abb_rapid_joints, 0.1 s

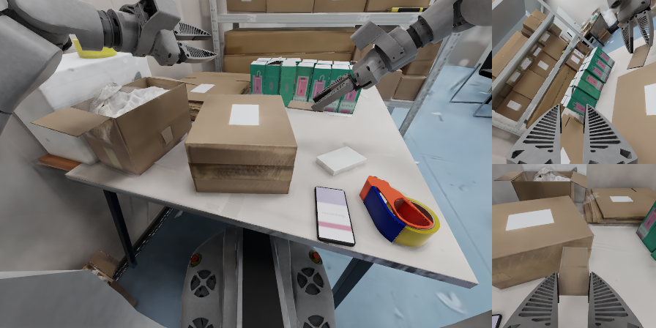R joints 5 -66 -77 -84 46 -34 71, 352 -195 923, 24 68 -70, 95 -33 0, 55. L joints 53 56 7 -122 -11 26 -47, 398 124 1072, 74 -63 -23, -51 -31 -80, 43. Base. Camera -233 27 1162, 78 0 -63, -1 -100 -2
T_ROB_R: MoveAbsJ [5.3,-66.3,-76.8,-84.3,46.0,-34.3,71.2], vmax, fine, tool0;
T_ROB_R: g_MoveTo 55.2;
T_ROB_L: MoveAbsJ [52.7,55.8,6.5,-122.3,-10.7,26.4,-46.9], vmax, fine, tool0;
T_ROB_L: g_MoveTo 42.7;
Set_base [0.0,0.0,0.0];

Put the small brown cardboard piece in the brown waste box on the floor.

T_ROB_R: g_MoveTo 14.5;
T_ROB_L: MoveAbsJ [63.2,56.8,-1.0,-130.0,-1.2,15.7,-44.5], vmax, fine, tool0;
T_ROB_L: g_MoveTo 43.6;
Set_base [-0.1,0.2,0.0];
